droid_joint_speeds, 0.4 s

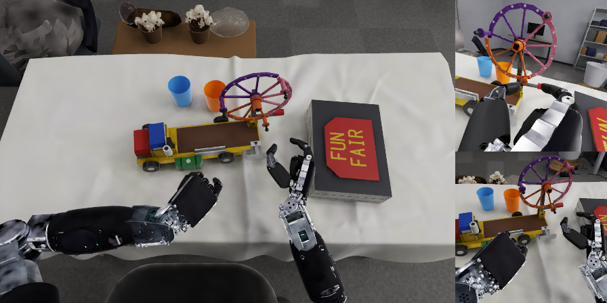R joints -13 -4 17 -105 8 21 -39, 421 -158 136, 96 30 0, 29 -94 16, 32, tips 28 13 145, 16 67 142, 2 26 75, -14 30 76, -32 34 79. L joints -58 43 -67 -119 -76 27 -52, 322 35 104, 61 -7 -79, 43 -81 40, 69, tips -16 2 143, -7 93 137, 6 33 70, 22 35 69, 39 39 69. Camera 112 -23 772, 42 0 -91, -1 -100 0

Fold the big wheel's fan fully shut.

[-0.09, 0.41, -0.19, 0.23, 0.16, -0.08, 0.00, 0.71, 0.000, 0.000, 0.000, 0.000, 0.000, 0.000, 0.000, 0.000, 0.000, 0.000, 0.000, 0.000, 0.000, 0.000, 0.000, -0.01, 0.07, -0.14, -0.12, -0.08, 0.38, 0.13, 0.37, 0.000, 0.000, 0.000, 0.000, 0.000, 0.000, 0.000, 0.000, 0.000, 0.000, 0.000, 0.000, 0.000, 0.000, 0.000]
